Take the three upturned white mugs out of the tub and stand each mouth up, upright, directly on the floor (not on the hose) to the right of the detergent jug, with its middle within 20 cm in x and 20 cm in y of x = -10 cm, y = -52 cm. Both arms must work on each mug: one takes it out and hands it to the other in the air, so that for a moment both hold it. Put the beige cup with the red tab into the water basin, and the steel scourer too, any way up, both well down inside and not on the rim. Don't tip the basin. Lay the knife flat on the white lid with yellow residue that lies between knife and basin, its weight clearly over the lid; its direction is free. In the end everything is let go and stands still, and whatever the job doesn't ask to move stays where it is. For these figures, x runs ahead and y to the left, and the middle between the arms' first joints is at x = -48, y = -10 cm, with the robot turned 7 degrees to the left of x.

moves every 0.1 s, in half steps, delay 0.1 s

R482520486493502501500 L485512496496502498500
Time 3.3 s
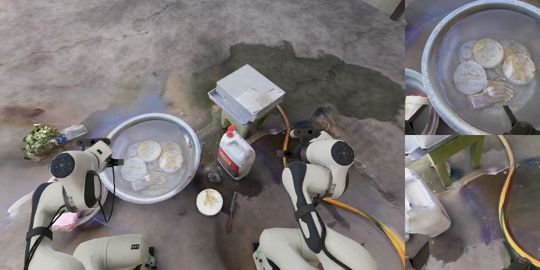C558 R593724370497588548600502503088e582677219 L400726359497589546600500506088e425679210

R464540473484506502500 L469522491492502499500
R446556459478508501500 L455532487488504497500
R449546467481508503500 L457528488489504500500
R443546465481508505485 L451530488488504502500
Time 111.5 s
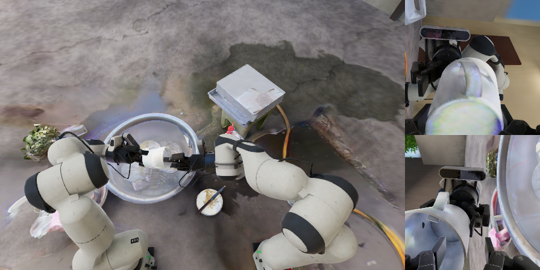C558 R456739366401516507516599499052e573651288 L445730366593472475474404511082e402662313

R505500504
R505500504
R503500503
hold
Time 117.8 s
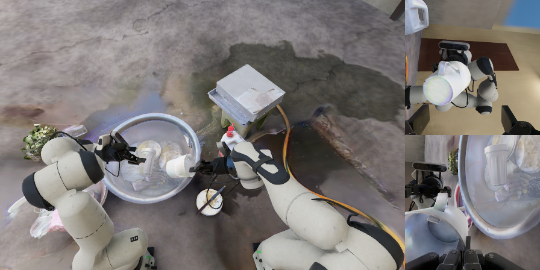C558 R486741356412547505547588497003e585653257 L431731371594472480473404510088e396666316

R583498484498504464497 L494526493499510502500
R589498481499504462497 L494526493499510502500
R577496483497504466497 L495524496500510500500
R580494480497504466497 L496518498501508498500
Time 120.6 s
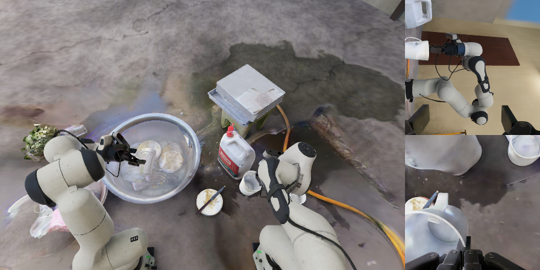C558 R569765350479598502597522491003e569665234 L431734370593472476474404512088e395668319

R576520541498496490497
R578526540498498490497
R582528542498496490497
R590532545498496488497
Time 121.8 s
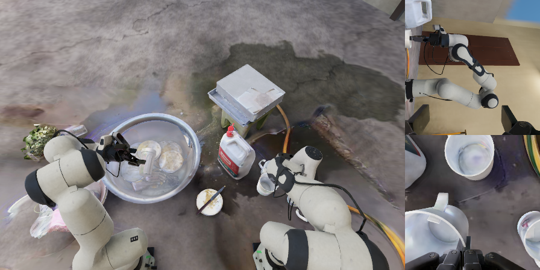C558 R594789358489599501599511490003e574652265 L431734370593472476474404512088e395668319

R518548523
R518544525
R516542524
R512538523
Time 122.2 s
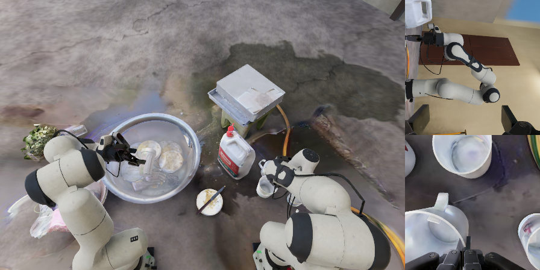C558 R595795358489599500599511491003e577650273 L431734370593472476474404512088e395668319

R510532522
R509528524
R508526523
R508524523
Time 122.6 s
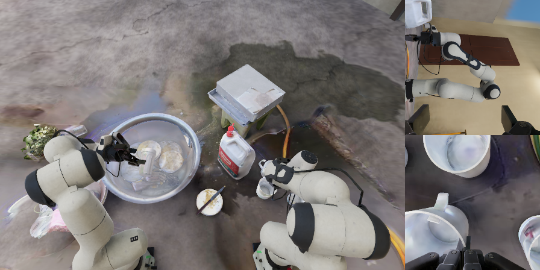C558 R595799358490599500599510491003e579650278 L431734370593472476474404512088e395668319

R506524522
R505520524
R505514524
R505510524
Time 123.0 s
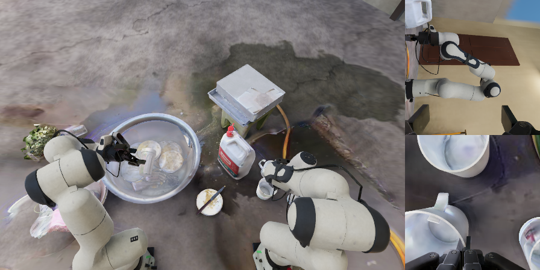C558 R596802357490599499599510491003e580649281 L431734370593472476474404512088e395668319

R505506524
R504504526
R504504526
R504504526
R504504526
R504504526
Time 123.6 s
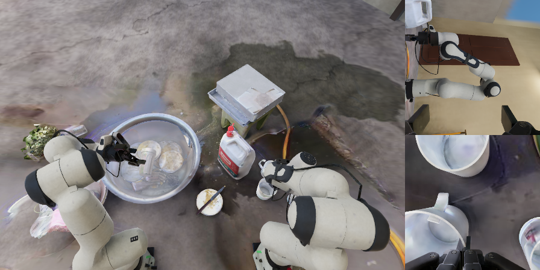C558 R596802357490599499599510491003e580649282 L431734370593472476474404512088e395668319

R503504523
R500504520
R496504514
R495502507
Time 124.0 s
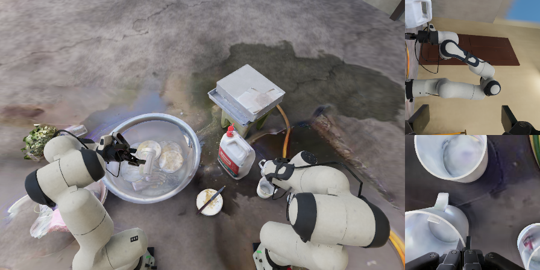C558 R597802360490599500599510492003e581650284 L431734370593472476474404512088e395668319

R495500502
hold
R499496497
R499496497
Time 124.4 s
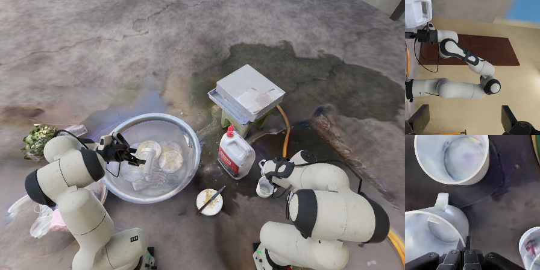C558 R597803361489599500599511492003e582650286 L431734370593472476474404512088e395668319

R499496497
R497496497
R497496497
R497496497
R497496497
R497496497
R497496497501498498533
R499496497501500498533
R500496496501500498532
R500496496501500498521
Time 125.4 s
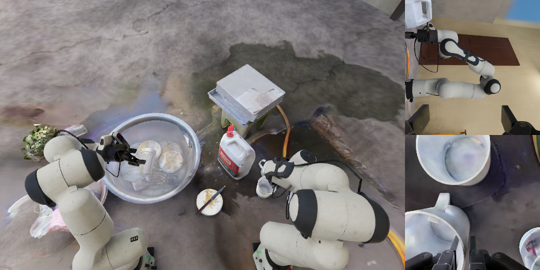C558 R596803361489599500599511492027e582650286 L431734370593472476474404512088e395668319

R500496496501500498509
R500496496
R500496496
R501496494
R501496494
R501496494
R501496494
R501496494
R501452494
R502406496
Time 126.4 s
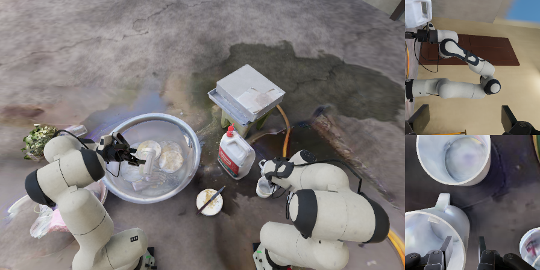C558 R596803361489599500599511493036e582650284 L431734370593472476474404512088e395668319

R501364494
R506334496
R513370495
R519418491501504494500
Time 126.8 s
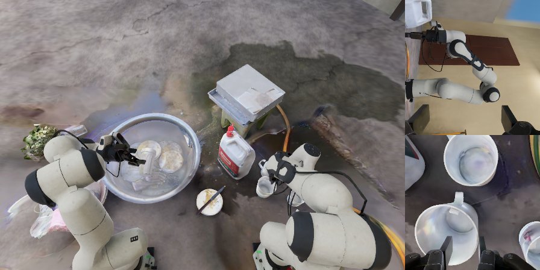C558 R594787362487599501599513494036e577650271 L431734370593472476474404512088e395668319

R522466485498504495500
R522496483493504497500
R522506485493504497500
R523506488493504497500
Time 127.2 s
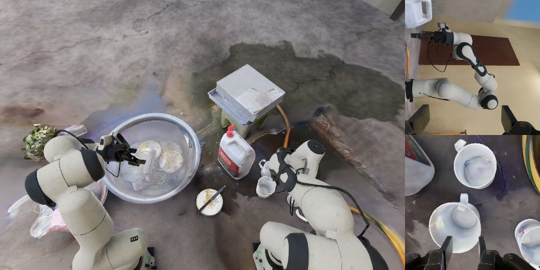C558 R594779362488599504599512494036e573653260 L431734370593472476474404512088e395668319

R522502490493502497500
R523502492493502497500
R523502492493502497500
R523502492493502497500
R521502492493502497500
R520502493493502497500
R518500495494504498500
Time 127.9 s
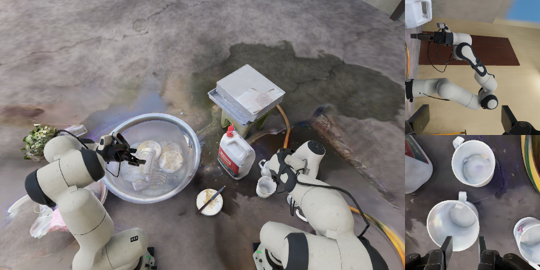C558 R595780361489599503599511494036e573653260 L431734370593472476474404512088e395668319

R514500497494504498500
R512500497494502498500
R512500497494502498500
R512500497494502499500
R512500498494502499500
R512500498494502499500
R512500498494502498500
R512500498494502498500
R512500498494502498500
R512500498494502498500
R512500498494502498500
R509500499
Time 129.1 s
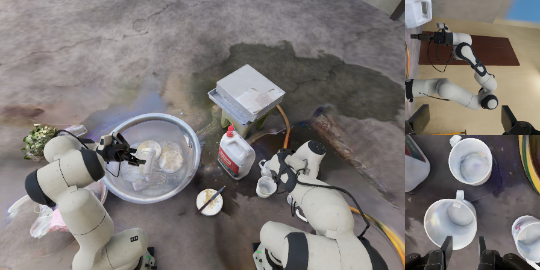C558 R596780360490599502599510494036e573653260 L431734370593472476474404512088e395668319

R506498502
R502500505
R499500506
R500502504
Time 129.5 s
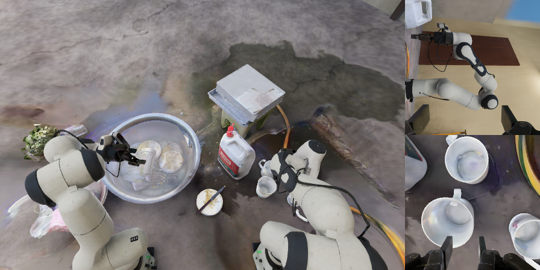C558 R596780360490600501599510493036e572653260 L431734370593472476474404512088e395668319

R500504504
R498504504
R498504504
R498502504
R498502504
R498502504
R498502504
R498502504
R498502504
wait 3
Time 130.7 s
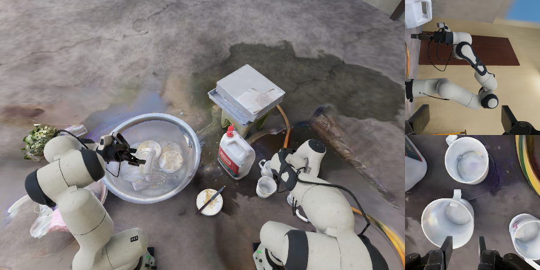C558 R596780360490599501599510493036e573652261 L431734370593472476474404512088e395668319

hold
hold
hold
hold
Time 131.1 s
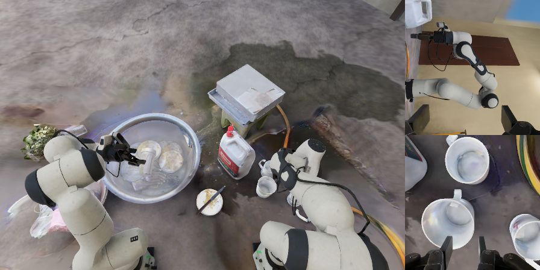C558 R596780361490599500599510493036e573652262 L431734370593472476474404512088e395668319

hold
hold
hold
hold
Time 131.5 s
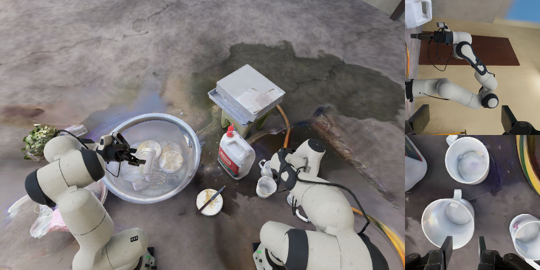C558 R596780361490599500599510493036e573652262 L431734370593472476474404512088e395668319

done
